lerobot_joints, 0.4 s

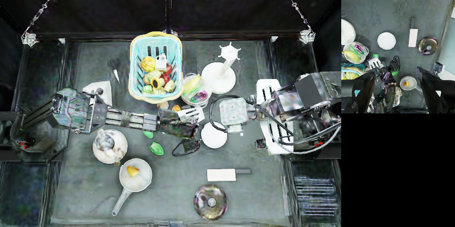R joints 11 -13 -7 0 105 10, -62 -201 353, 0 9 -100, -100 -4 0, 61. L joints -3 43 -23 30 82 57, 78 -28 55, 51 14 -85, 34 -94 4, 33. Camera -205 2 910, 31 -1 -95, -1 -100 1
{"right_j1.pos": 11.3, "right_j2.pos": -12.9, "right_j3.pos": -6.6, "right_j4.pos": 0.2, "right_j5.pos": 105.4, "right_j6.pos": 10.1, "right_grip.pos": 100, "left_j1.pos": -3.3, "left_j2.pos": 43.3, "left_j3.pos": -23.1, "left_j4.pos": 30.1, "left_j5.pos": 81.6, "left_j6.pos": 57.5, "left_grip.pos": 54}

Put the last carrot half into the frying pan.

{"right_j1.pos": 11.3, "right_j2.pos": -12.9, "right_j3.pos": -6.6, "right_j4.pos": 0.2, "right_j5.pos": 105.4, "right_j6.pos": 10.1, "right_grip.pos": 100, "left_j1.pos": -3.7, "left_j2.pos": 42.1, "left_j3.pos": -23.9, "left_j4.pos": 29.8, "left_j5.pos": 82.0, "left_j6.pos": 58.0, "left_grip.pos": 0}
